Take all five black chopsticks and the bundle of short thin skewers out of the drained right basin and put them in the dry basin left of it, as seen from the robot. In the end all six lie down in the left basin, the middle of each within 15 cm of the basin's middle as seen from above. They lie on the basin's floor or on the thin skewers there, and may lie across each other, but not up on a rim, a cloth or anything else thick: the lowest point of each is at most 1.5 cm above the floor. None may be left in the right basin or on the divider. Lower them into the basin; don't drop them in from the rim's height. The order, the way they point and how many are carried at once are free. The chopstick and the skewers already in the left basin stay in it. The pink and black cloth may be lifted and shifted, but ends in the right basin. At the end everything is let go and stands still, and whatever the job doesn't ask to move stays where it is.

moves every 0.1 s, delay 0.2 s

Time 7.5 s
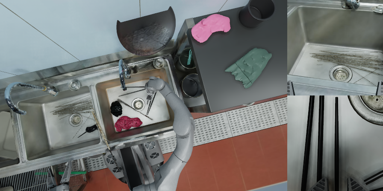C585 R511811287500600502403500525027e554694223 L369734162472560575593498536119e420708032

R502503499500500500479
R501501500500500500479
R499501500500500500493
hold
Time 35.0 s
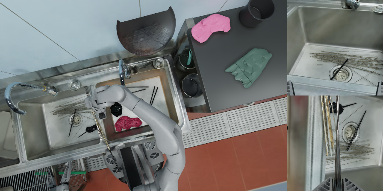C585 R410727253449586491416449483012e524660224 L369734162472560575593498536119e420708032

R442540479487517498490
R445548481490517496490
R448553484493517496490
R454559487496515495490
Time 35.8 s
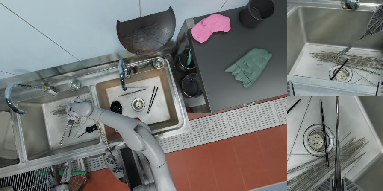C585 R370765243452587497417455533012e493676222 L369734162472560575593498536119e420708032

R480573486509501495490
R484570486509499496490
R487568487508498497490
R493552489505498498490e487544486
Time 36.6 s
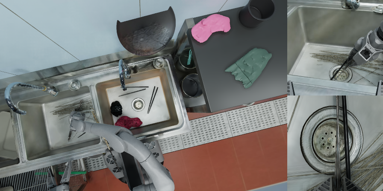C585 R361808238460591514413458526012e475702212 L369734162472560575593498536119e420708032

R498500499
hold
hold
hold
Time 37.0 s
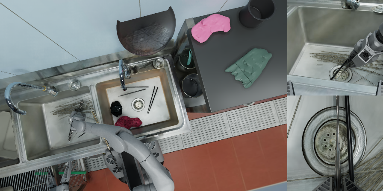C585 R360808238460590514414457526012e475703212 L369734162472560575593498536119e420708032

R499500500500500500518
R500500500500500500518
R501489500500499500516
R503478500499499500500
R507456504499498500500e515476516
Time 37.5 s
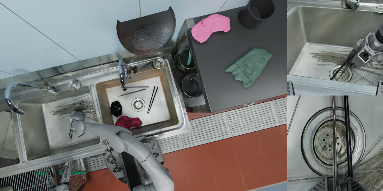C585 R360807236459590513413457526028e476701213 L369734162472560575593498536119e420708032

R511441504498497500500e521467519
R519434510499498500525
R521430508500497500525
R523428505500497500514
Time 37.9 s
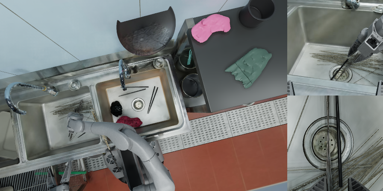C585 R364788237459591510413458524040e482690218 L369734162472560575593498536119e420708032

R526429505500497500500
R529430504501497500500
R532431503501497500500
R537434503502497500500e541463503
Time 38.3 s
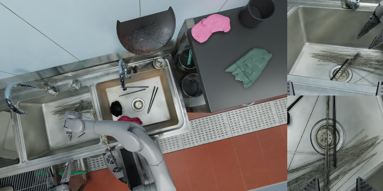C585 R374761237459591508411459520053e494672222 L369734162472560575593498536119e420708032

R541437504502497500500e544467501
R551448507502497499500
R557455507502497499500
R564473507502497498500
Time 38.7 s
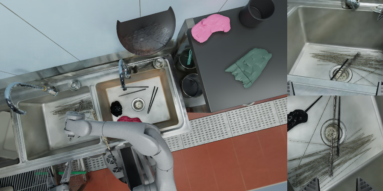C585 R391738238460591508410459516053e511659222 L369734162472560575593498536119e420708032

R569487509502498498500
R569503511501499497500
R567513512500499496500
R565524510500499495500
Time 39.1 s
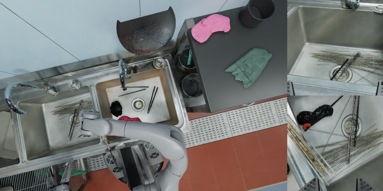C585 R418733242464593509408463512053e533655221 L369734162472560575593498536119e420708032

R562528509499499496500
R560532509498500496500
R559534509498501495500e536512487
R557536510498501495500e531511487
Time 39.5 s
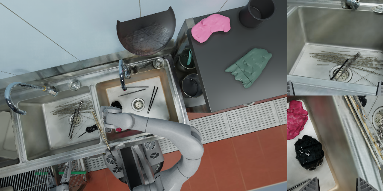C585 R444746246470595508406470513053e551660217 L369734162472560575593498536119e420708032

R553532512499501496500
R553535513498502495500
R554537513497503495500
R555539515496503494500
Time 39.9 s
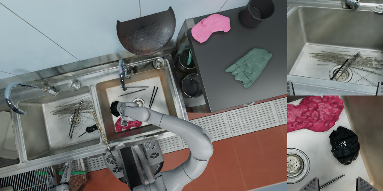C585 R467761251478597506404478516053e563667213 L369734162472560575593498536119e420708032

R555541515496504494500
R555542517496504493500e508511496
R555541516496505493500e503508499
R552537518497504494500
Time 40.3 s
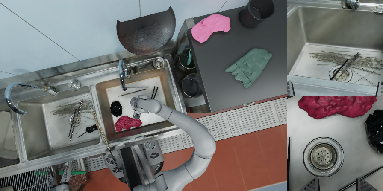C585 R490778259487599503403487523053e568674211 L369734162472560575593498536119e420708032

R551537517496504494500
R543532512496504495500
R535527508497503495500
R526519505498502496500
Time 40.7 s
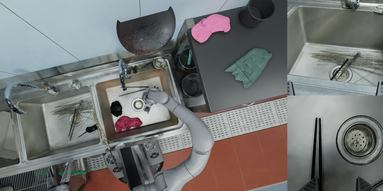C585 R509792266496600499405496530053e569678211 L369734162472560575593498536119e420708032

R520515503499501497500
R511509500
R504504498
R501501497
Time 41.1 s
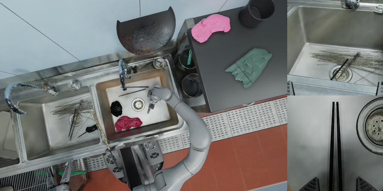C585 R517797269500600499405500532053e568681212 L369734162472560575593498536119e420708032

R501501497
R501501497
R501501497
R501501497
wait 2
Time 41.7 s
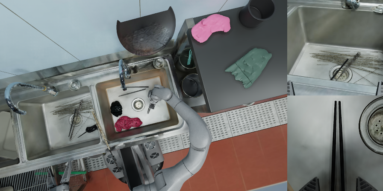C585 R517798268500600498405500532053e569681212 L369734162472560575593498536119e420708032

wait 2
R500508500
R500517500
R500526499
R500530500
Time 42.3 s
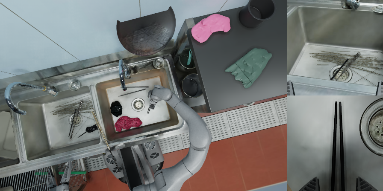C585 R517801268499600498405500531053e568682213 L369734162472560575593498536119e420708032

R500525501
R501519501
R500512502
R500507502
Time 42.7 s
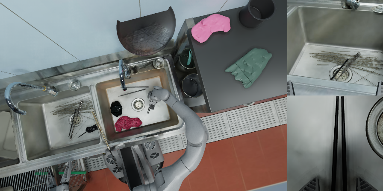C585 R517810267500600498405500531053e567685214 L369734162472560575593498536119e420708032

R500504503
R500502503
R499501503501500500487
R499501503501500500487
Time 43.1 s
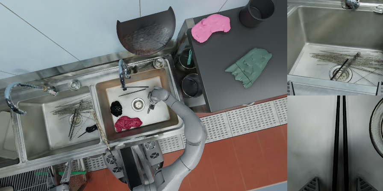C585 R518812267500600497405501531053e566686215 L369734162472560575593498536119e420708032

R499501503500500500479
R499501503500501500487
R498501501500500500478
R498501500500500501485
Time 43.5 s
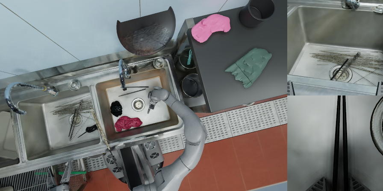C585 R518813268500600498405501531025e566686215 L369734162472560575593498536119e420708032

R498500500500501501494
hold
R499497501
R499495501
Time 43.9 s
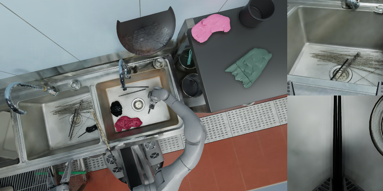C585 R518813268500600498405500531013e566686215 L369734162472560575593498536119e420708032

R497484500500500500487
R494474500500499501487
R484457499501497504488
R477445496501496506490
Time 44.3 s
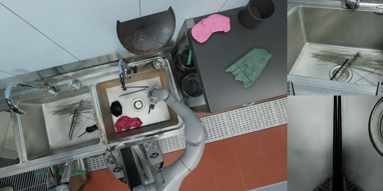C585 R517808268500600498405501530012e567684214 L369734162472560575593498536119e420708032

R472446495502496507490
R471453495502496507490
R475465495502497506490
R481475497501498505490
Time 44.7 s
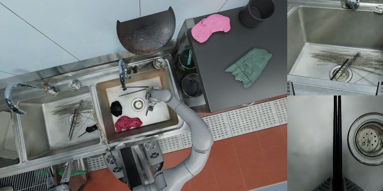C585 R508789265492600498403493524012e570679210 L369734162472560575593498536119e420708032

R490487499
R496494501
R498497501
R498497501
